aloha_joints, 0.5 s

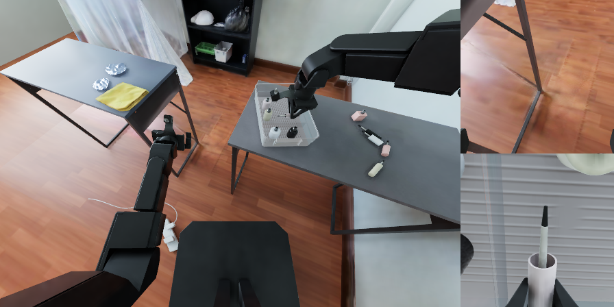R joints -84 32 106 -67 -65 52 56, 616 -209 40, 0 -1 -100, 100 4 0, 15. L joints 6 -8 -1 86 1 1 -34, 610 259 -72, 85 7 -52, 1 -99 -13, 99. Torso joints 120. Base. Camera 218 25 439, 50 0 -87, 0 -100 1
[0.101, -0.136, -0.018, 1.507, 0.010, 0.012, -0.586, 0.99, -1.469, 0.566, 1.857, -1.170, -1.133, 0.913, 0.985, 0.15, 0.120, 0.000, 0.000, 0.000]

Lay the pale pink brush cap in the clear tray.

[0.101, -0.136, -0.018, 1.507, 0.010, 0.012, -0.586, 0.99, -1.441, 0.556, 1.855, -1.152, -1.097, 0.907, 0.955, 0.09, 0.120, 0.000, 0.000, 0.000]
